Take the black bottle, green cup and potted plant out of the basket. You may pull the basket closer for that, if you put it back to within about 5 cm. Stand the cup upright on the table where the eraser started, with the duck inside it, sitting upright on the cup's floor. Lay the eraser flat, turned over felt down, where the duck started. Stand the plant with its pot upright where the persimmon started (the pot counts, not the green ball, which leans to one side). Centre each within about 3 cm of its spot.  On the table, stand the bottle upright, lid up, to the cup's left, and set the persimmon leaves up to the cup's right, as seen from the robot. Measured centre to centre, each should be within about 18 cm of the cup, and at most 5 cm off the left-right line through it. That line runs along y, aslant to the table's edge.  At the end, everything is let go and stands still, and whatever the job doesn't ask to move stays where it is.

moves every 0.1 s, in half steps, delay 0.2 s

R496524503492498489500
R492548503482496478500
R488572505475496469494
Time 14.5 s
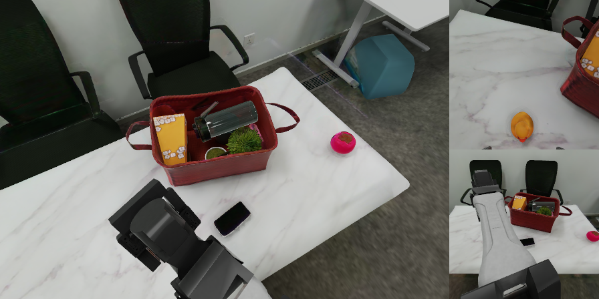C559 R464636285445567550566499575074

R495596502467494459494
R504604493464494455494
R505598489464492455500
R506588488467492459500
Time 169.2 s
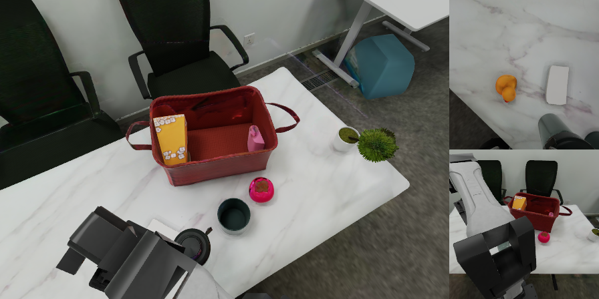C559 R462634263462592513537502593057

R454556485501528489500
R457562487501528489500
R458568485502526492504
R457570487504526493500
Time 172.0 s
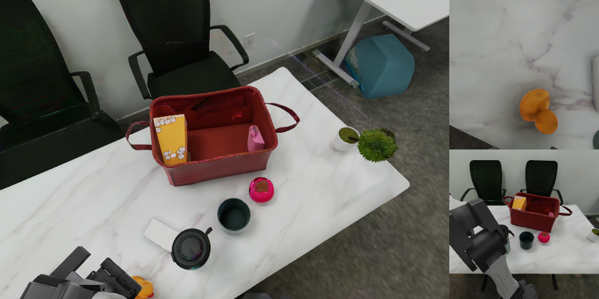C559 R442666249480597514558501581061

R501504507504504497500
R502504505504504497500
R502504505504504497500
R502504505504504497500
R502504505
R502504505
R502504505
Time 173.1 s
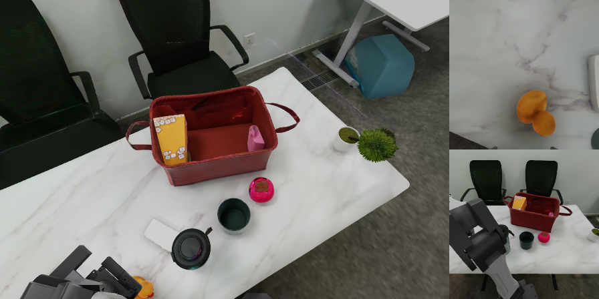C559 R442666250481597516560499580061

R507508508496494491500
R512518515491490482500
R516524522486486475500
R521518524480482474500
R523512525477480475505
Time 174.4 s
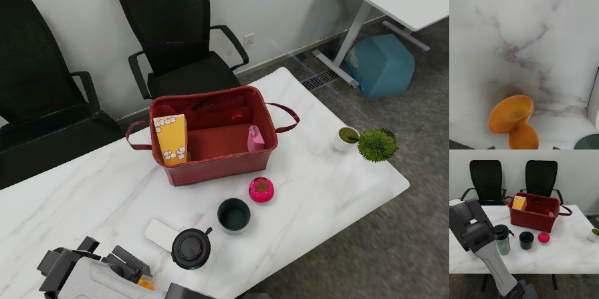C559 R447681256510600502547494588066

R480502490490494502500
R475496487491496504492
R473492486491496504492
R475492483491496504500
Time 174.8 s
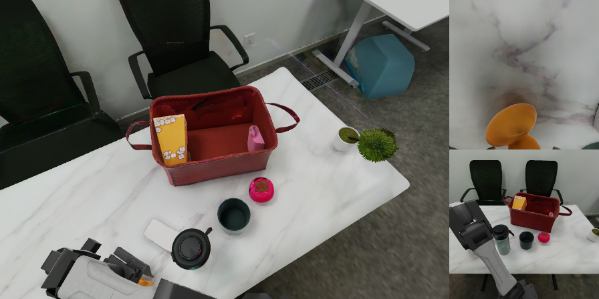C559 R446684256513599500546494589063

R478494482492496503500
R480494481492498503495
R480492481492500503495
R484490483492500503500
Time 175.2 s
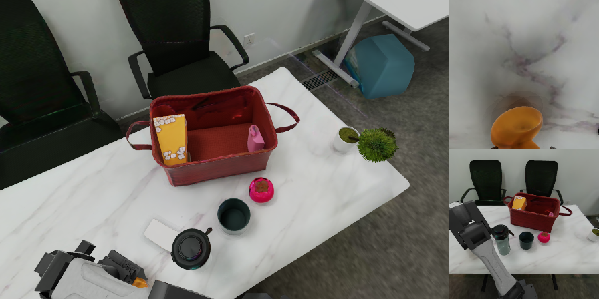C559 R443685255511599500544495589057

R491490487492500503500
R496488487491502500500
R496488489491502500500
R496488489493502501500
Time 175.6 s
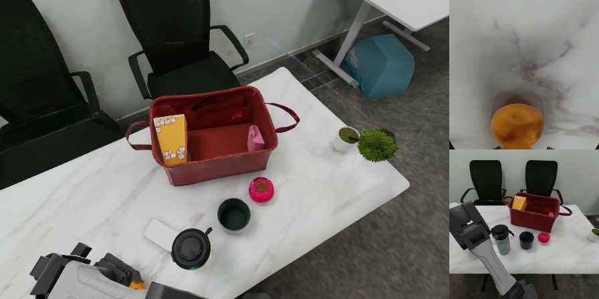C559 R441685254511599500544495590053

R496490489492500503500
R496490489492500503500
R496490489492500503500
R496490489492500503500
R496490489492500503500
R496490489492500503500
R496490489493500501500
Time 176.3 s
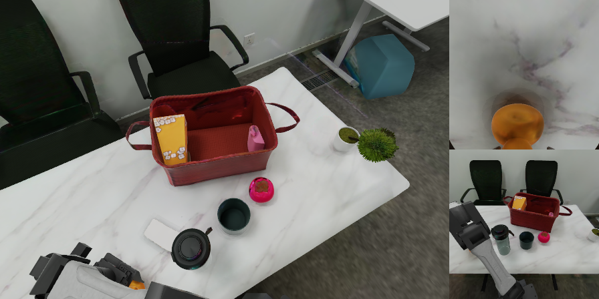C559 R441685254511599500544495590053

R496490494
R497492496
R501496498
hold
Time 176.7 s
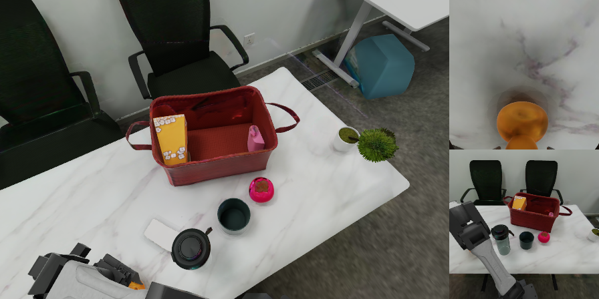C559 R441684253510599497544498590053

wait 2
R500500500498500499495
R500500500500500500495
R500500500500500500490
R499500502500500500490
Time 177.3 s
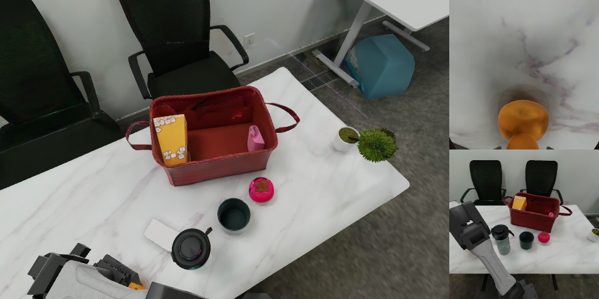C559 R441684253511599497544498590048

R499500502500500500495
R499500502500500500490
R499500502500500500490
R499500502500500500490
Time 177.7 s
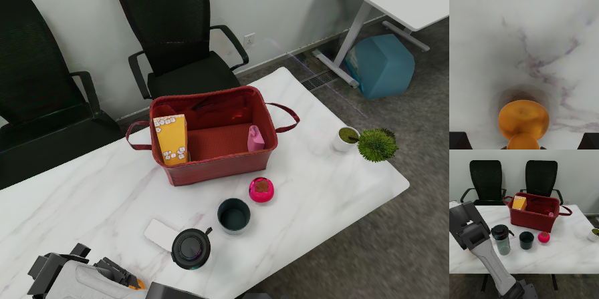C559 R441684253511599497544498590034

R499500502500500500490
R499500502500500500495
R499500502500500500490
R500500500500500500495
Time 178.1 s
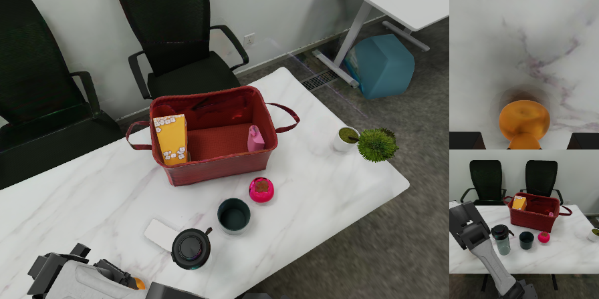C559 R441684253510599497544498590025

R500500500500500500495
R501456503502500505495
R500412504502502510505
R496400521504512513500
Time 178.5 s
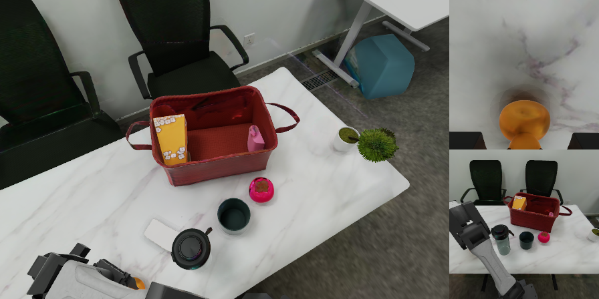C559 R441684253511599496544498590025

R496400534505522516500
R501420555503536517500
R503434569503544517500
R501446577504550518500
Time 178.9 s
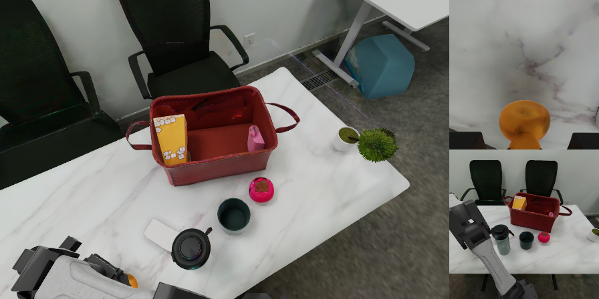C559 R438674256506600497548500587025

R496452574504552518500
R496458570504552518500
R499462569503554517500
R509470570502554514500
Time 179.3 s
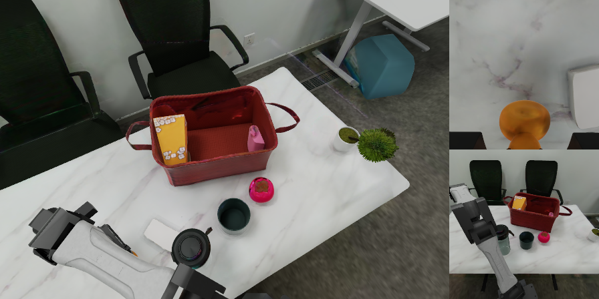C559 R438668269499600498568502573025

R516472571500556513500
R522472567501554512500
R521468565502552514500
R526464563503552513500
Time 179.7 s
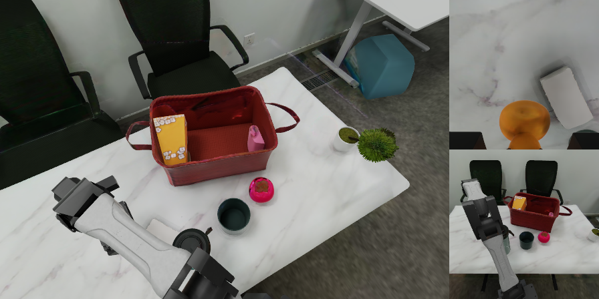C559 R441666280494600499585505552025

R531460563503552513500
R540456563504554513500
R548452565504554513500
R555448559504554513500
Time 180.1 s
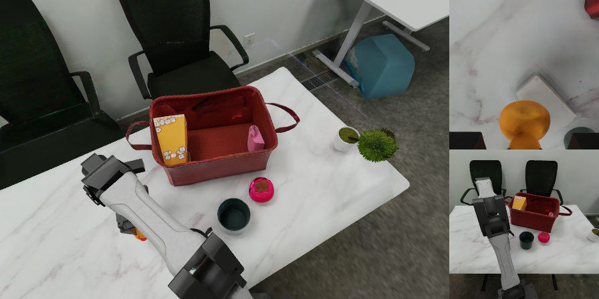C559 R447666291493600499596507528025

R561448553504554511500
R563452543502552510500
R565458535501552507500
R568460525499552506500
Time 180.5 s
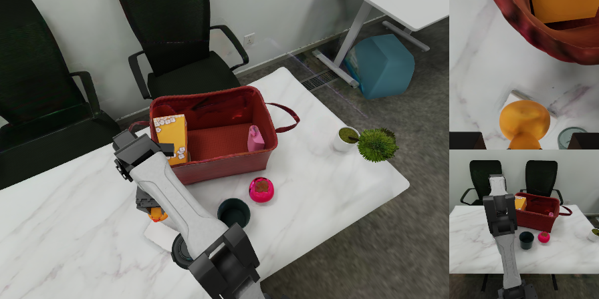C559 R456662302490599501599510501025

R570460522499552506500
R575460516499552506500
R582458510499554506500
R587458501497556505500
